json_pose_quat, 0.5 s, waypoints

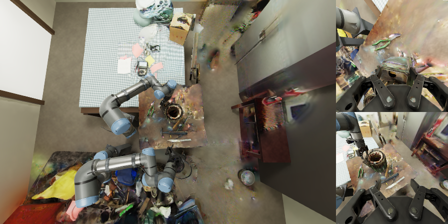R 595 156 423, 9 61 -78, 99 -14 0, 87. L 347 496 161, -12 -35 -93, 29 88 -37, 84. Camera 480 245 1391, -5 14 -99, 94 35 0
{"right": {"position": [0.595, 0.156, 0.423], "rotation": [0.215, -0.715, -0.618, -0.248], "gripper": 0.087}, "left": {"position": [0.347, 0.496, 0.161], "rotation": [0.031, -0.155, -0.969, 0.188], "gripper": 0.084}}

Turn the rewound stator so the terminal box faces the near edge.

{"right": {"position": [0.595, 0.156, 0.424], "rotation": [0.215, -0.714, -0.618, -0.249], "gripper": 0.088}, "left": {"position": [0.342, 0.487, 0.161], "rotation": [0.029, -0.139, -0.971, 0.190], "gripper": 0.083}}
